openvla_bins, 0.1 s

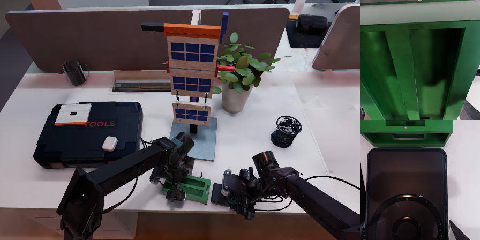R 184 260 787, -45 45 77, 24 -77 59, 70. L 22 228 811, 30 65 70, 26 -76 59, 78. Camera 815, -3 -61 -79

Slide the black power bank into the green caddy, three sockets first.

127 128 128 128 128 128 84 128 128 128 128 128 128 107
